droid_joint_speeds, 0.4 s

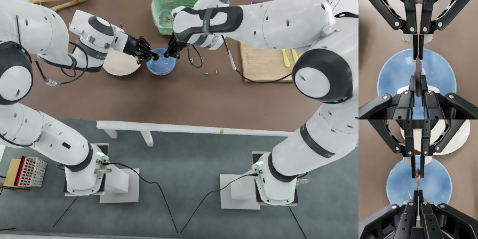R joints 22 11 21 -122 42 148 -84, 422 75 99, -4 54 -84, 100 8 0, 4. L joints -29 -8 5 -148 -77 135 125, 417 126 88, 7 -76 -65, -100 -10 0, 11. Camera -199 -11 923, 37 2 -93, 5 -100 0

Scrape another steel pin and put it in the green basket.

[-0.01, 0.01, 0.01, 0.02, -0.04, -0.03, 0.03, 1.00, 0.00, 0.00, 0.00, 0.00, 0.00, 0.00, 0.00, 1.00]
